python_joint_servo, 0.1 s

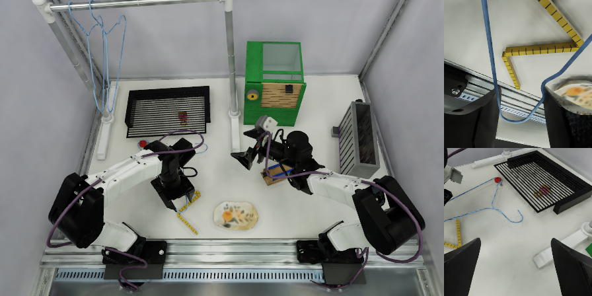R joints 30 78 29 44 -31 -3, 298 -37 190, 48 87 -7, 87 -49 -1, 84. L joints -36 82 52 -64 0 -72, 144 161 75, -6 4 -100, 57 -82 -7, 51. Camera -174 -13 980, 50 4 -87, 0 -100 -4
right.servo_j([0.527, 1.361, 0.510, 0.766, -0.536, -0.049])
right.gripper.move(0.084)
left.servo_j([-0.627, 1.440, 0.909, -1.115, -0.008, -1.250])
left.gripper.move(0.051)

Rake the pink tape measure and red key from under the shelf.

left.servo_j([-0.658, 1.388, 0.843, -1.171, 0.035, -1.322])
left.gripper.move(0.011)
